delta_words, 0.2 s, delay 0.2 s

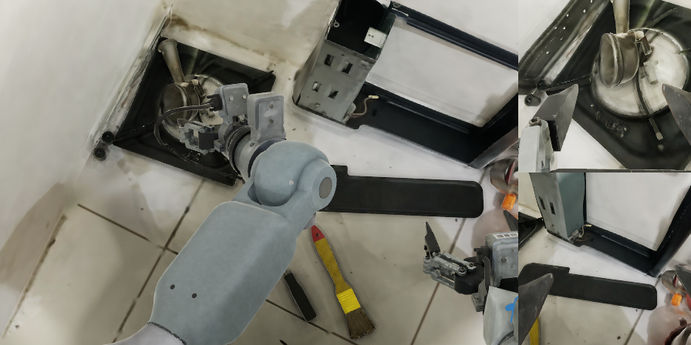R 266 953 211, -11 57 82, 99 -3 15, 101. L -89 1101 401, -45 72 53, 89 35 28, 71. Camera 1188, 0 96 27, 100 0 0

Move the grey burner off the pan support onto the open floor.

L right 1 down 2 away 3 ccw 1 tipleft 1 close 1
